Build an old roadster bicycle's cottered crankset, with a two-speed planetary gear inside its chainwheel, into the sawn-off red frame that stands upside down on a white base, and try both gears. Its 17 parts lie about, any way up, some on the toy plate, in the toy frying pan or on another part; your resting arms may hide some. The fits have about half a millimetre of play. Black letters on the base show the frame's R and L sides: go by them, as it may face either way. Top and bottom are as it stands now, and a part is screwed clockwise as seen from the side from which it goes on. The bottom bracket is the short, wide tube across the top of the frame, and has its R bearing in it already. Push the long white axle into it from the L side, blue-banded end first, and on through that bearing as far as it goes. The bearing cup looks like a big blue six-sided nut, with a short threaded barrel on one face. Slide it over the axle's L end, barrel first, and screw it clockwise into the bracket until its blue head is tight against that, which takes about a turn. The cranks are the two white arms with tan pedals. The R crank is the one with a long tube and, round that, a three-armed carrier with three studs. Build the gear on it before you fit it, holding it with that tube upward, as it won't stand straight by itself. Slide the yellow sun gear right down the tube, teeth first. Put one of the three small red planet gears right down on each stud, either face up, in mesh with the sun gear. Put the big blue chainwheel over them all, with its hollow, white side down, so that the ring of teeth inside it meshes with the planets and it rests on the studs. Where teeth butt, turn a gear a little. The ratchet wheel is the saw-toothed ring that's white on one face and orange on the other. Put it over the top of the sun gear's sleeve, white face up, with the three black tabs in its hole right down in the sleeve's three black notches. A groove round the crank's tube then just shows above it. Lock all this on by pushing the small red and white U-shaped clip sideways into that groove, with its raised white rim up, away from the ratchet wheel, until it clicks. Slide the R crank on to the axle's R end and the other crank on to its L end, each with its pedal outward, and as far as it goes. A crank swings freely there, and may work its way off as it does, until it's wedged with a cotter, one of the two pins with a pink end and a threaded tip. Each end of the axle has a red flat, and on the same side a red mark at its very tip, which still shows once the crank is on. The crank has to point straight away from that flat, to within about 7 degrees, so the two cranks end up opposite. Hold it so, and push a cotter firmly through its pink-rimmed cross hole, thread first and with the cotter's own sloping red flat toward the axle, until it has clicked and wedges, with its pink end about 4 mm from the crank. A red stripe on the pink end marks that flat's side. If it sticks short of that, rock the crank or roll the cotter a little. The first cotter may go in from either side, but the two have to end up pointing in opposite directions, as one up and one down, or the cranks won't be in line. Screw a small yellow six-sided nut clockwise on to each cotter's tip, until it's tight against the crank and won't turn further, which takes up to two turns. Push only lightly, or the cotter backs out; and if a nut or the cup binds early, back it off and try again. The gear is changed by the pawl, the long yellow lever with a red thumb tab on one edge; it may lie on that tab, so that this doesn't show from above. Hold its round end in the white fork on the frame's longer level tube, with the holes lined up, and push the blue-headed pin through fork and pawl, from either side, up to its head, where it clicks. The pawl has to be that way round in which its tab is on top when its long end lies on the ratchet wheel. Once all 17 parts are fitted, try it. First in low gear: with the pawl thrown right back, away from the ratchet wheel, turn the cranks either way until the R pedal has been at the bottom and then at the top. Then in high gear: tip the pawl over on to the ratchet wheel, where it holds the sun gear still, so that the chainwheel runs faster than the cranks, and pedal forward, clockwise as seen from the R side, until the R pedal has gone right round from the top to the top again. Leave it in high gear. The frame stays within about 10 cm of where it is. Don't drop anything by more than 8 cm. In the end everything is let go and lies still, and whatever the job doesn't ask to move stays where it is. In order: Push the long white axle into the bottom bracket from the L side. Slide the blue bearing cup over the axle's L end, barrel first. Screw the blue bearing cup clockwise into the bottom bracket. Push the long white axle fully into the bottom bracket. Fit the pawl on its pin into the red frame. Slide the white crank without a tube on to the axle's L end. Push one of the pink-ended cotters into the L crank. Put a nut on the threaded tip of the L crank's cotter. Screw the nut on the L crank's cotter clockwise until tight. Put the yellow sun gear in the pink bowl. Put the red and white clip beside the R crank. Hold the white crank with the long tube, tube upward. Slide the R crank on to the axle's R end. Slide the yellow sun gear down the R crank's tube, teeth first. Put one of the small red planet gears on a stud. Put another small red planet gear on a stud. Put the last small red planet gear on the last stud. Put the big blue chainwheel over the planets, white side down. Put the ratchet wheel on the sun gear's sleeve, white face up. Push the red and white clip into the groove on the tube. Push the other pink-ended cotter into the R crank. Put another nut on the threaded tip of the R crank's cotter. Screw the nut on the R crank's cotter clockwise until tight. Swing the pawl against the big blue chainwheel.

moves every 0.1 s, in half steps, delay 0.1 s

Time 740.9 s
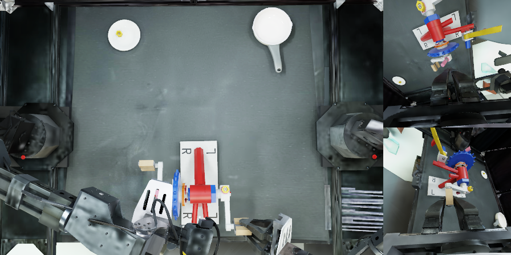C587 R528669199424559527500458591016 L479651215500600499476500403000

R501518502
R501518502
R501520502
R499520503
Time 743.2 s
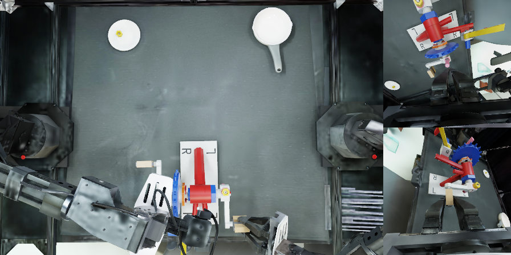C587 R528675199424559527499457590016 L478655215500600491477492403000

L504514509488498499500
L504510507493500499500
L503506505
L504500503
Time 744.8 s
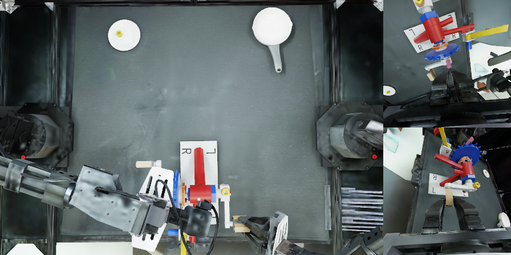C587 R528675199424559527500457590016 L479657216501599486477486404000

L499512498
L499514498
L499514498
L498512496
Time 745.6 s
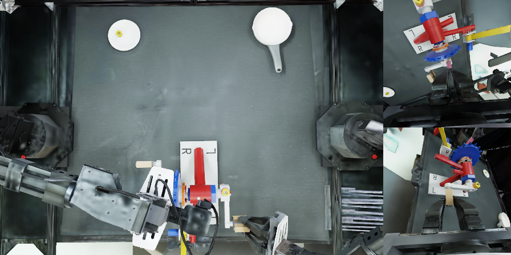C587 R528675199424559527500457590016 L479658216502599486478486404000

hold
R498492501 L497504499
R500486500 L497506499502500504500
R500486500 L497506499
R499482498 L497508499
R499478498 L496508497502500504500
R498478501 L496510497
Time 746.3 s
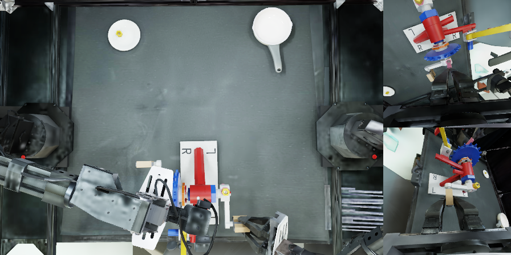C587 R528674199424559527499456590016 L479658216501599486478486403000

R498476501 L498508496
R498474501 L501508497
R498478501 L500510496
R498482501 L500510496
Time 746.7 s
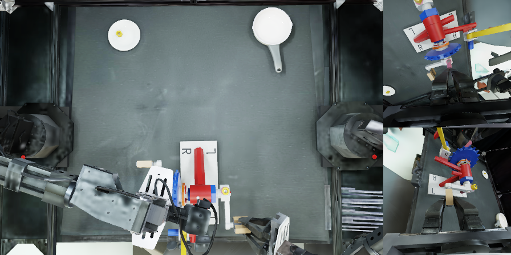C587 R528672199424559527498456590016 L478658217500599487478487403000

R498486501 L501506497
R500488500 L501506497
R500488500 L501504497
R498488501
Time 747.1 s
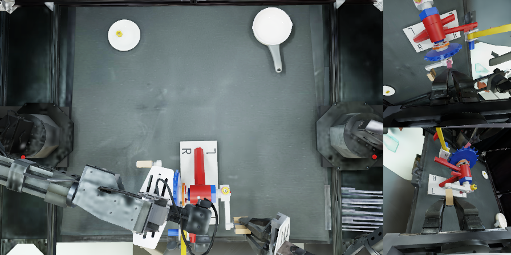C587 R528672199424559527499456590016 L478659217499599487478487403000

R498492501
R498496501
hold
hold
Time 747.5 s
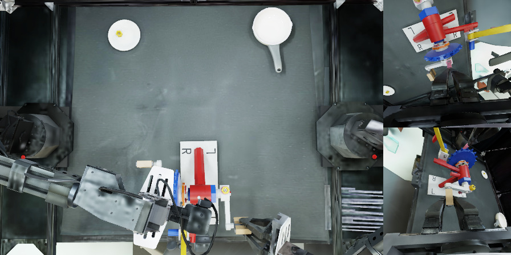C587 R528671199424559527499457590016 L478660216499599487478487403000

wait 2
L497504499
L498512501501500502500
L496514497
L494520501
L491522500501502506500
L490524503503502505500
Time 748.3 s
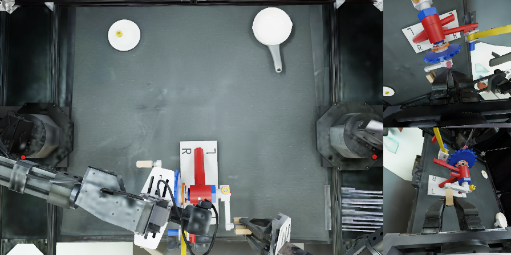C587 R528671199424559527499457590016 L479661216500599487478487403000

L490528503504500507500
L490532503502500508500
L487534502502500508500
L487538504503500510500
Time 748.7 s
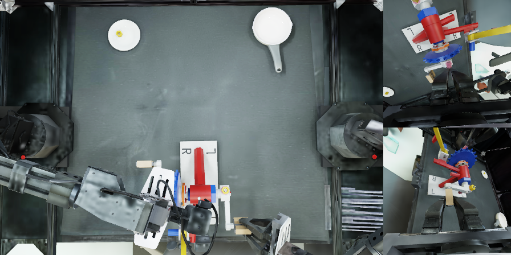C587 R528671199424559527499457590016 L479661216500599487478487403000

R500502500 L488538504503500510500
R502506499 L488536504503500510500
R500506500 L488538504504502509500
R500506500 L488538504504502509500
R500504500 L488536504503500510500
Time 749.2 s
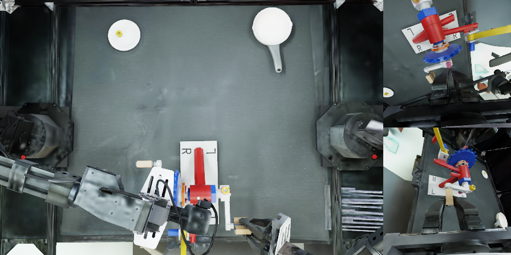C587 R528671199424559527499458591016 L479661216501599486478487403000

R500504500 L488536504504500512500
R500500500 L488536504504502512500
R500496500 L487538504504500512500
R501496502 L487538504504500512500
R501494502 L488536504505502511500
R501492502 L487538504504502512500
R501492502 L487538504504500512500
R501494502 L487538504504500512500
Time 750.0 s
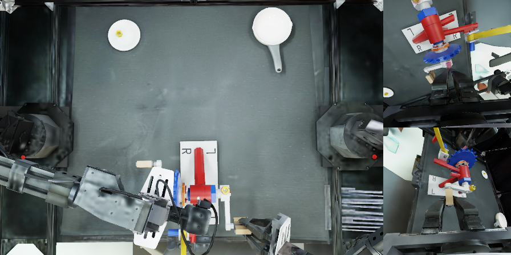C587 R528671199424559527499457590016 L479661216501599486478487403000

R499494503 L488536504505500511500
R500498500 L488536504504502509500
R500500500 L488538504504502512500
L488536504504502512500
L488536504504502512500
L488534504503502510500
L488536504505502511500
L488534504503502510500
L488536504503502510500
L488534504503502510500
L488534504504500509500
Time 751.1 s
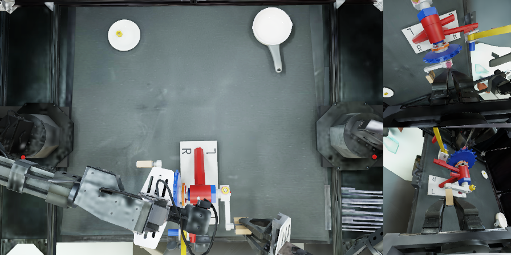C587 R528670199424559527499457590016 L479661216501599487478487403000

L488536504503500510500
L491514504502502508500
L492494506504500507500
L495472507502502504500
L500454509500500500500
L508440507
L508438507496500493500
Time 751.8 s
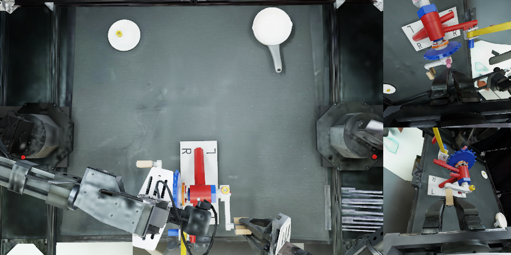C587 R528670199424558527499457590016 L478658216497599488477488403000

L505458506497500495500
L504476507
L504482507
L504486507
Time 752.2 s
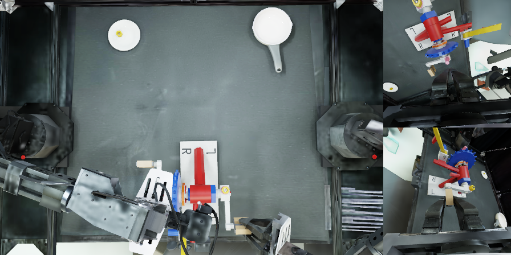C587 R528670199424558527499457590016 L478653216498599487477487404000

L504488507
L504488507
L504488507
L503490505
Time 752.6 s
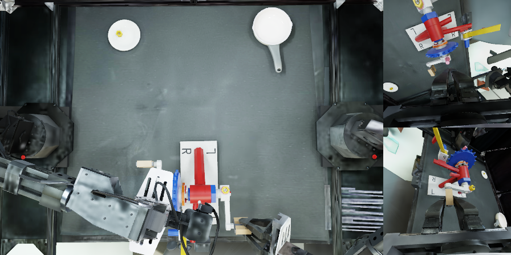C587 R528670199424558527499457590016 L478652216499599487477487404000

L499492503
L500494500
hold
hold
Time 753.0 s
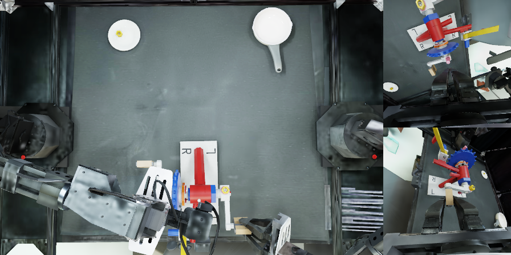C587 R528670199424559527499457590016 L479651217500599487477487403000

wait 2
L492510529500484500500
L483520555501468502500
L471538593502446504500
L463552613504436507500
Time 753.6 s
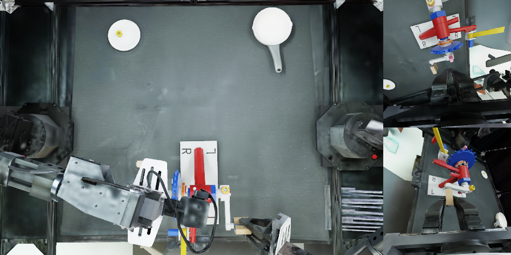C587 R528670199424559527499457590016 L477652222502599486488487402000

L458556622504432507529
L455560624504434509529
L454560622504432509521
L455560619502432508500
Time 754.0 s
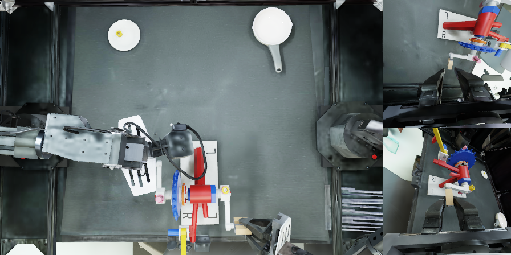C587 R528670199424559527499457590016 L471659243506599489529488405027

L455562619502432508500
L453562620503432510500
R500522500 L452560618503432510500
R501544502 L452562618503434510500
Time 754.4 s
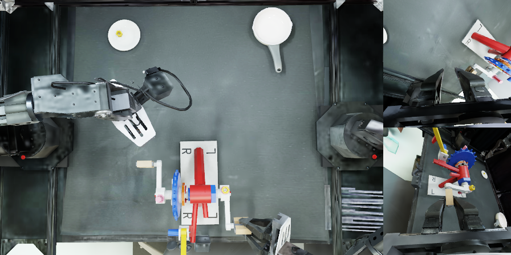C587 R528671199424559527500458591016 L465666264507599493566489425029

R500564509 L452562618502434508500
R500574518 L450562619500432509500
R501572533 L449564617499432512500
R502570544 L450568615499432512500
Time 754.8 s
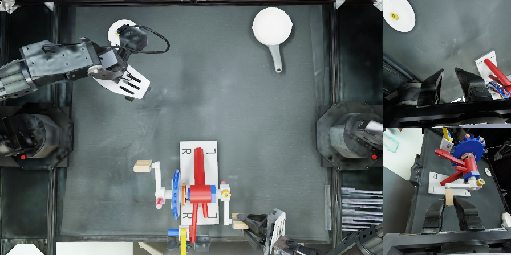C587 R528680200423558527500458591016 L458673286509600497590491458029

R502562557 L449570613499432512500
R503554568 L449570613498432510500
R501540578 L449568613498432510500
R503530581 L450566615498434510500
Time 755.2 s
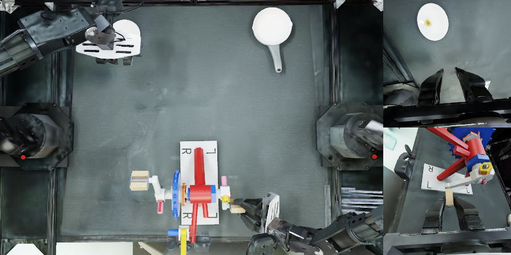C587 R528690209423559526499458591016 L451682307506600501600494499029

R502510584 L455560616498434510500
R504498583 L457560615500436509500
R502482580 L465550596499446507500
R503470577 L469546576498456505500
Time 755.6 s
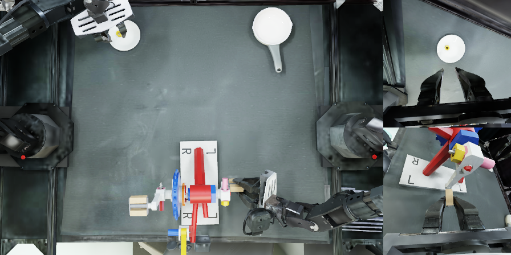C587 R528692222424559527499458591016 L444690327502600502592497539029

R503456568 L482532540498476505500
R503446559 L488522517498490505500
R505440545 L498516501
R505438533 L496514497
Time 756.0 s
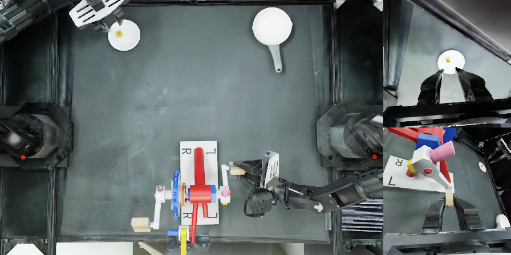C587 R527685234424559528500457590016 L441693335501600503586498552029

R505444518 L496514496
R504454509 L496514496
R504474504 L498512496
R503492501 L500508496
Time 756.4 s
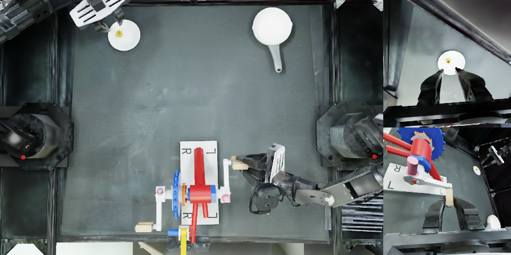C587 R527675238423558527499456590016 L441694335500600503585499552029

R503500501 L498504496
R503502501
hold
R504502503
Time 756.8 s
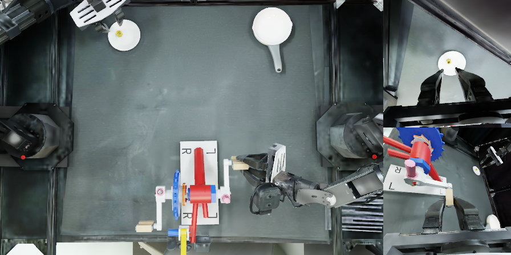C587 R527674238423558527499457590016 L441694335500600502585499552029

R503502501
R503504501
R503504501 L500504496
hold
R502504504
R503504501 L499514498498490501500
R503504501 L500526500498482501500
L500538500498478501500
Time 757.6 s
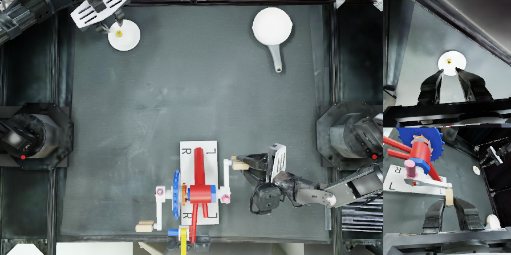C587 R528674238423558527499457590016 L441696335499600502583500555029

L498540501498478501500
R503504501 L498528501498486501500
L498524501500492500500
R503504501 L498524501500494500500
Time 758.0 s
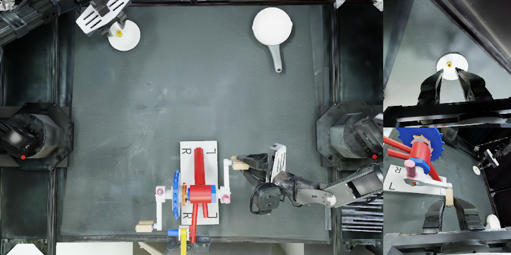C587 R528674238423558527499457590016 L441701335499600501577501564029

R503504501 L498522501
R503504501 L496516502
R503504501 L498514501
R503504501 L496516502
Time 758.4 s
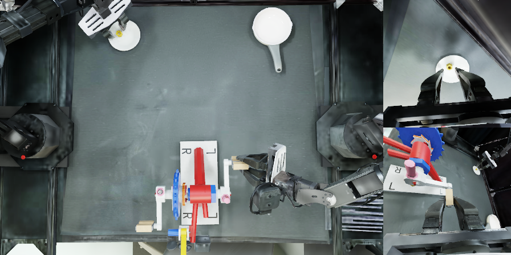C587 R528674238423558527499457590016 L441704335499600501576501565029

L498518501
L498518501
L498512501
L497508499
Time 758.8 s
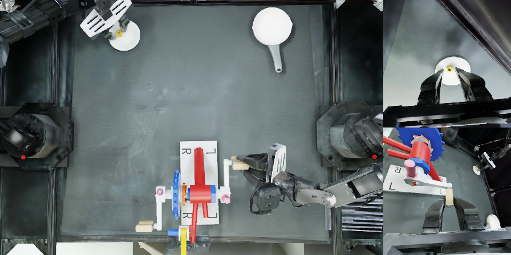C587 R528674238423558527499457590016 L441707335499600501576501565029

R503504501
L497504499
R503504501
hold
R503504501
hold
R503504501 L497504499
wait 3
R503504501 L497502499500498500471
L497502499498498501471
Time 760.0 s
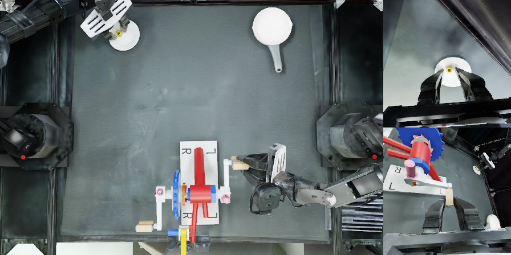C587 R528674238423558527499457590016 L441707335499600501575500566023

R503504501 L500498500500498500484
R503504501 L501498502500500500484
R503504501 L499498503500500500484
hold
hold
R501504502
R503504501
R503504501
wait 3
R503504501 L499476503
L500450504
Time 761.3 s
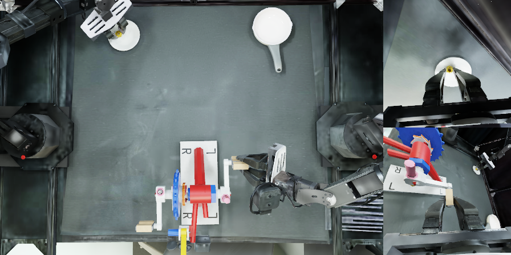C587 R528674238423558527499457590016 L441707334498600500575501566017

L504432504
L510420511506500495490
L510440511506500495490
L509462509506500495490
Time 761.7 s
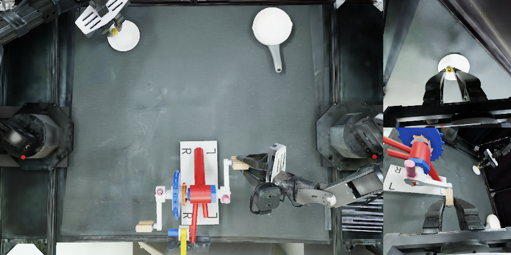C587 R528674238423558527499457590016 L440700334497600498575504567017

R503504501 L509476509505502497490
R503504501 L510480506504502496490
L511480508504502496490
R503504501 L511482508506502495490
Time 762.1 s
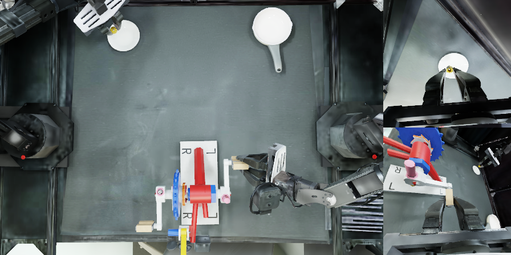C587 R528674238423558527499457590016 L440699334497600498575504566017

L507484505505500497490
L506490504
R503504501 L504494500
R503504501
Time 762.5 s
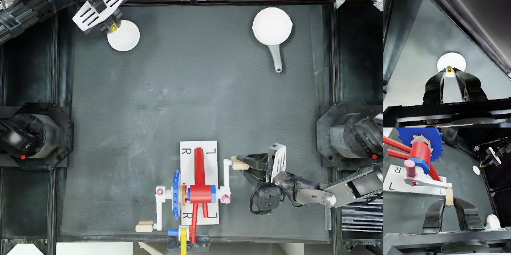C587 R528674238423558527499457590016 L440697335498600500575501566017

R503504501
hold
hold
hold
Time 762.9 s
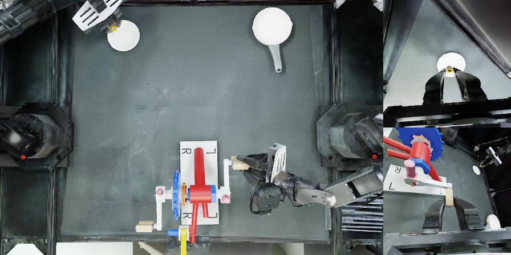C587 R528674238423558527499457590016 L441696335498600501575501566017

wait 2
R503504501 L508492476
L518482446
L523476426
L520478416
L518480415
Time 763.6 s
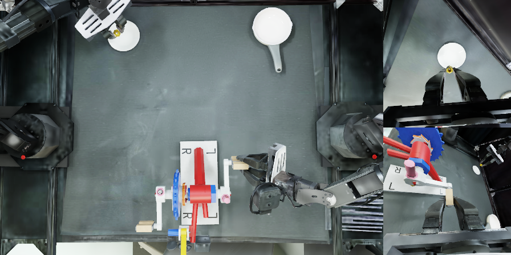C587 R528674238423558527499457590016 L445692327499600503575499567017

L516480416
L516482416
L514484417
L507492443
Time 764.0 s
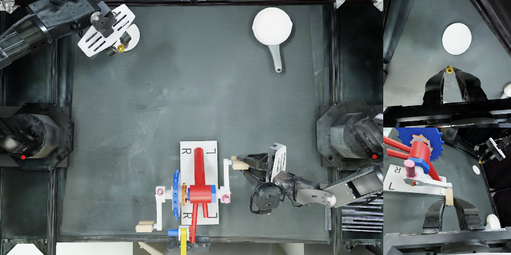C587 R528674238424558527499457590016 L449686314500600503575498567017

L507494443495500503490
L508490436
L514486421
L508496440
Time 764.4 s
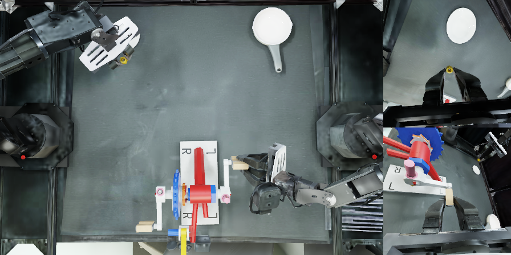C587 R528674238424558527499457590016 L453682304501600502574498567017

L507494443
L507492438
L514486421
L508496440
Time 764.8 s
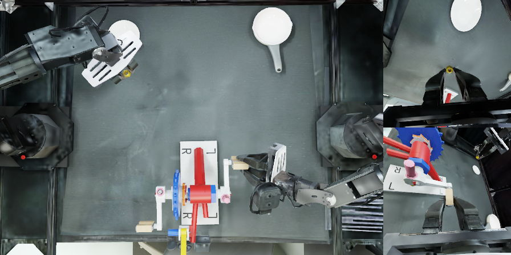C587 R528674238424558527499457590016 L456678294501600502574498567017

L506494445
L509490442
L516486425497500504490
L514490444
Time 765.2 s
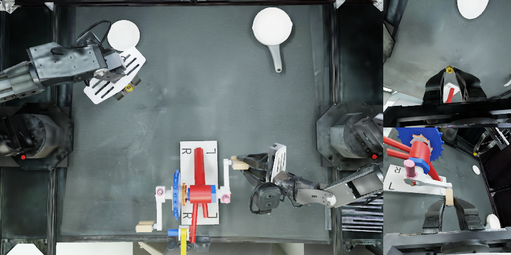C587 R528674238424558527499457590016 L458675283500600501574499567017

L517488449
L520482443
L524478428
L516488447
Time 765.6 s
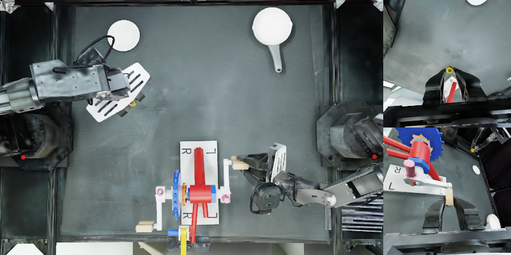C587 R528674238424558527499457590016 L461672273500600501574499567017

L517486449
L520484445
L524480428
L516492447
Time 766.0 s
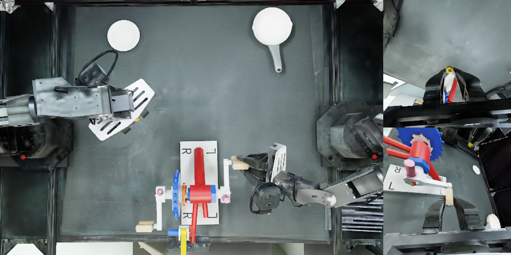C587 R528674238424559527499457590016 L465667263501600501574499567017

L517492449499500503490
L521490445
L524484428
L516494447
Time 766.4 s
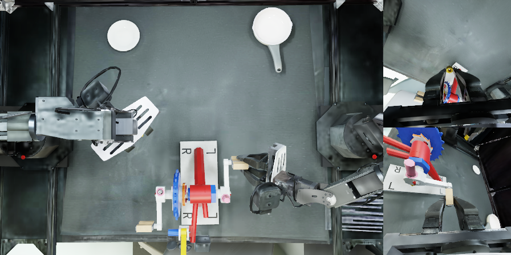C587 R528674238424559527499457590016 L468663253502600501574498568017

L515494450
L521490445
L524486428
L518494446
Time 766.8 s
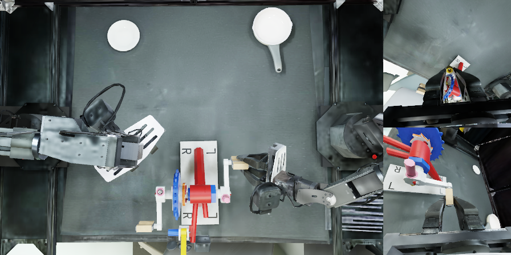C587 R528674238424559527499457590016 L471659243502600500574498568017

L516492447
L523490444
L526484427
L516494447
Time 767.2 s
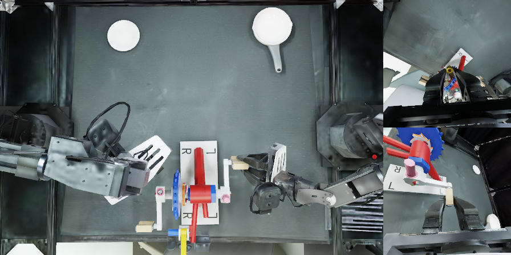C587 R528674238424559527499457590016 L475656233502600500574499568017

L516506452
L518514455
L517518449499500503490
L512516453
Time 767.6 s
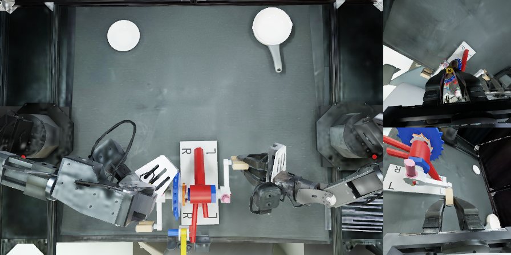C587 R528674238424559527499457590016 L478654224502600500574499567017

L510514470
L506522486
L504528494
L503532496
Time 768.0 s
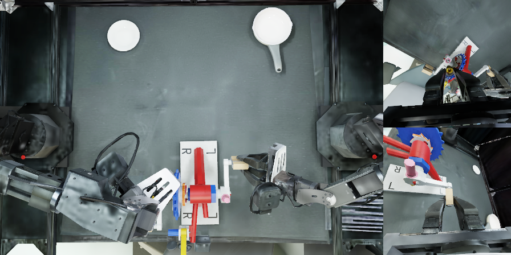C587 R528674238424559527499457590016 L479655219503600500574498567017

L498536501501500506490
L496540502502500508490
L495540503502500508490
L494540501502500508490
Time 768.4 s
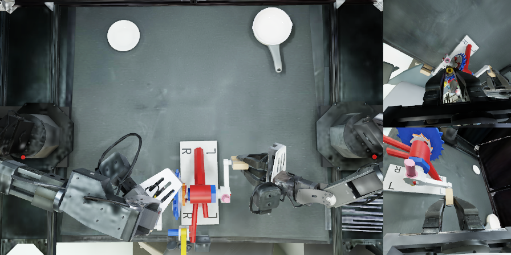C587 R528674238424559527499457590016 L480657219503600499574498567017

L496534500501500506490
L496526502501500506490
L494524501501500506490
L495522503502500508490
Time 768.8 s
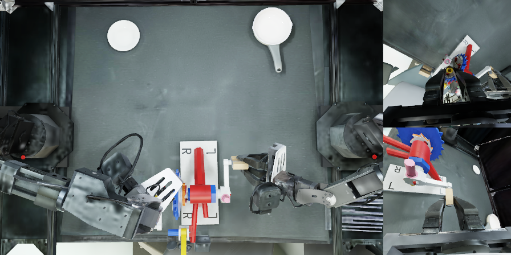C587 R528674238424559527499457590016 L480659219504600499574498567017

L495520503502500508490
L495520503501500506490
L496514500
L496510500
